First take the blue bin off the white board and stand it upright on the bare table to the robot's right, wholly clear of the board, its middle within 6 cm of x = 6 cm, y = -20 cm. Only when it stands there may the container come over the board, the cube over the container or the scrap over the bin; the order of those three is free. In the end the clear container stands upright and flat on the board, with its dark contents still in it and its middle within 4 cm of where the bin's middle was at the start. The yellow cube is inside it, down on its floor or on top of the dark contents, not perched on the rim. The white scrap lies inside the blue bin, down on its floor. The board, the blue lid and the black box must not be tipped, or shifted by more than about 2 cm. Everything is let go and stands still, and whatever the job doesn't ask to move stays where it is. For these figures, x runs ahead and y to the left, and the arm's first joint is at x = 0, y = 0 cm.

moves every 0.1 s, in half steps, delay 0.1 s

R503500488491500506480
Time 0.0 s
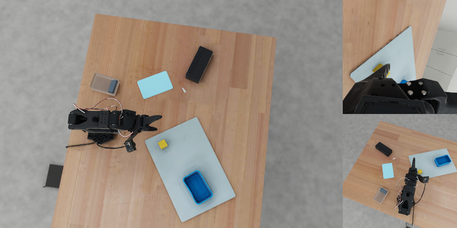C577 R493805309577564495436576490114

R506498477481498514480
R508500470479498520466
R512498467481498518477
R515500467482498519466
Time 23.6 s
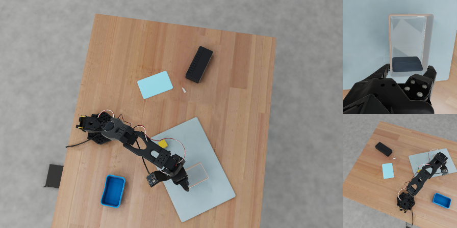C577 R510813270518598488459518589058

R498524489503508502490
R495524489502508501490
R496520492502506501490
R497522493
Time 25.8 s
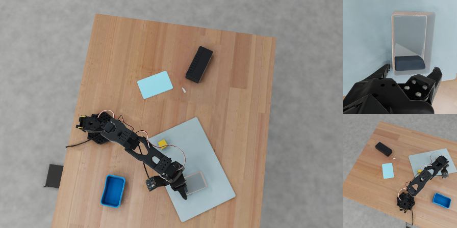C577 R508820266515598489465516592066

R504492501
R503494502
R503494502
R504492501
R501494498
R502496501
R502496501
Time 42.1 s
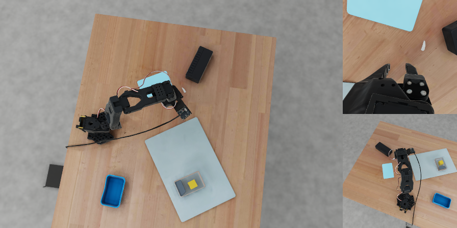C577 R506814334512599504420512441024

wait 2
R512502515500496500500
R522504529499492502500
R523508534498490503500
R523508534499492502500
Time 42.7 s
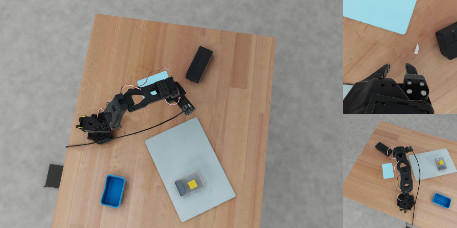C577 R509815338511599504423511438024

R519510529499494502500
R517508526500494500500
R512512522500494500500
R510514521500494500500
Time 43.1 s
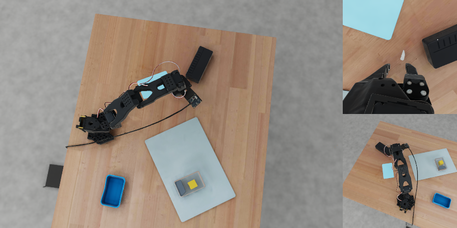C577 R513817344510599504426510434024

R506522513
R504526505499498502500
R500524500
R502522501
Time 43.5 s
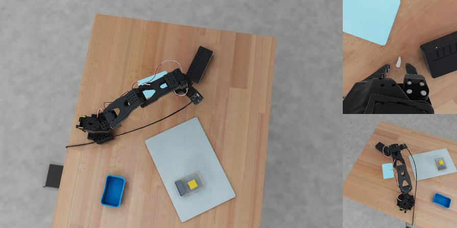C577 R514821346508600504427509433024

R500512500500500500476
R498506499499500502476
R498504499499500502487
R497504498
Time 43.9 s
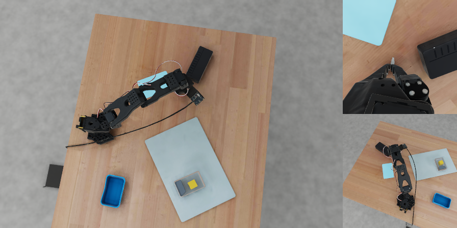C577 R515822346511599505427511433000

R498504499
R498502499
R498490499
R498478499
R500460500502500497500
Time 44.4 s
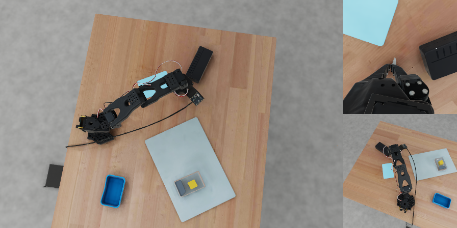C577 R514822346508600504427509433000

R503442502505500489500
R503458502504500491500
R503478502504498493500
R502492501
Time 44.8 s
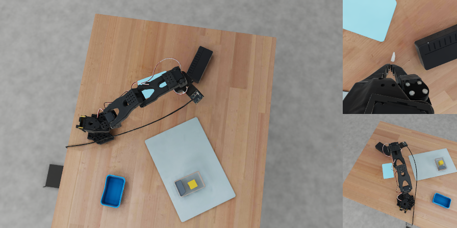C577 R514815346511599505427512433000

R502490501
R502492501
R502492501
R502494501
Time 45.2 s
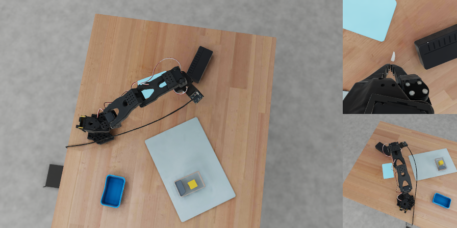C577 R514815346512599506427513433000

hold
hold
R495506497499510504514
R492510494497518508512
R487516491496524514528
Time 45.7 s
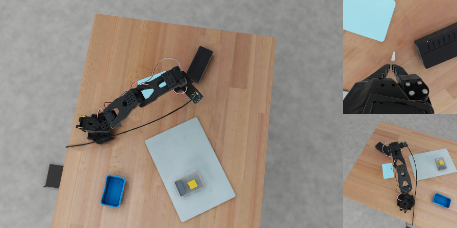C577 R514814346512599506426512434002

R486520488494526516521
R489528491494518513514
R493528493496510509500
R496524495496508507500
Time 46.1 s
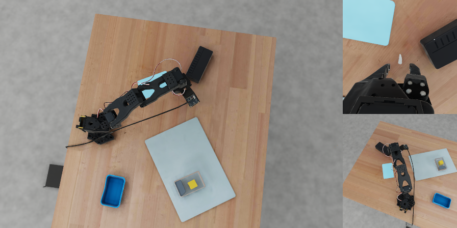C577 R512817344505600502416505446031

R498518496497504505500
R497518498
R499516497
R501518498499502502500
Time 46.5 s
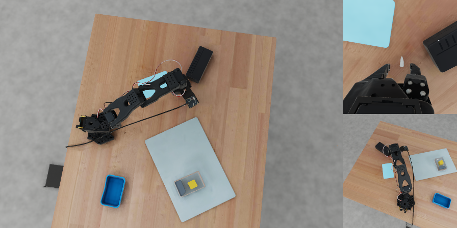C577 R512820344503600501415503448031

R497520498
R497518498
R497512498497502505469
R498508496498502503469
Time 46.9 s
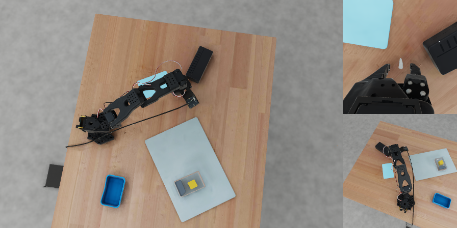C577 R512822344503600501415503448026

R495510497498502503481
R498504499
R498504499
R499504497
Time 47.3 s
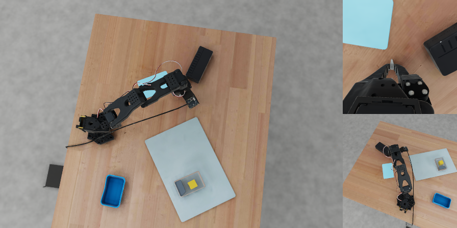C577 R512823344502600501414502448005

R498504499
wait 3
R498488499
R500476500
R502456501503500495496
R505442503506500487496
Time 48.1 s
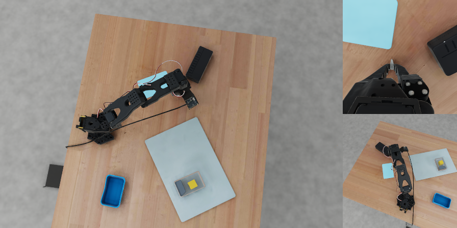C577 R511821344499600499414499449005

R505456503505500489496
R504480501503500495496
R500494500
R500494500
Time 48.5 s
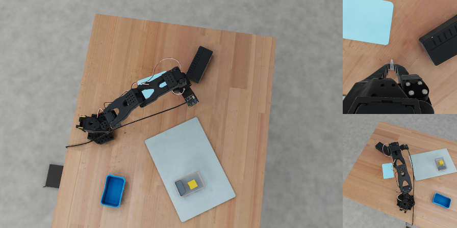C577 R512815344505600502414505449005

R500494500
R500492500
R502494501
R500496500
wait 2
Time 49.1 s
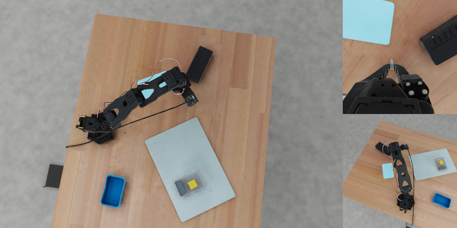C577 R511815344505600502414505449005

hold
hold
R499498487500504500496
R496498473500508500496
R493496464500512500496
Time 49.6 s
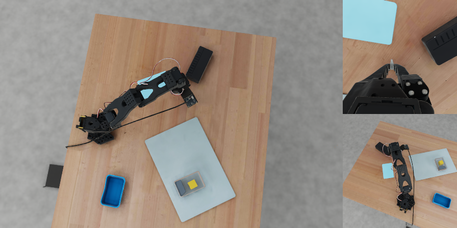C577 R510815343504600502414504449005

R491496456500514500496
R487494448500518500496
R482494440500522500496
R480494436501524498496
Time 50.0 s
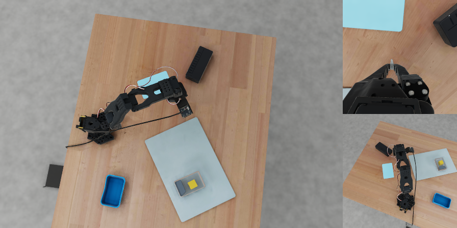C577 R508814334503600501409504459005

R476494436500526500496
R472494438500526500496
R469494438500528500496
R466492439500530500496
